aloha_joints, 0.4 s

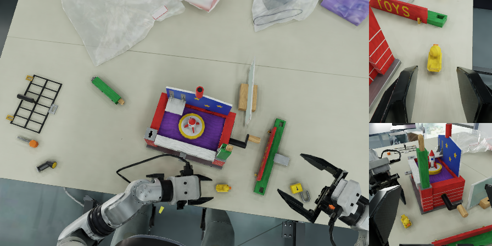R joints -57 -105 98 3 108 -47 77, 233 -220 193, 44 89 -13, 90 -44 -1, 82. L joints -14 23 -36 -37 -2 47 -36, 184 -67 44, 21 -87 -45, -97 -24 1, 36. Camera 141 -16 837, 24 4 -97, 17 -98 0
[-0.243, 0.399, -0.634, -0.649, -0.037, 0.812, -0.636, 0.44, -0.995, -1.838, 1.709, 0.056, 1.889, -0.812, 1.349, 0.99]

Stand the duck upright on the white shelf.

[-0.268, 0.310, -0.724, -0.398, 0.015, 0.628, -0.572, 0.50, -0.995, -1.838, 1.709, 0.056, 1.889, -0.812, 1.349, 1.00]
